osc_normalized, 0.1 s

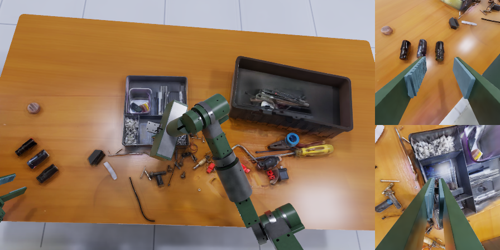R 554 -68 80, 25 26 -93, 92 -36 15, 7. L 429 318 94, 43 -51 -75, -76 -65 0, 43. Camera 242 -58 918, 37 -12 -92, -9 -99 9

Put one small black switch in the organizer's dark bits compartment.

[0.076, 0.032, -0.035, 0.000, -0.033, 0.060, 1.00, 0.000, 0.000, 0.000, 0.000, 0.000, 0.000, 0.01]
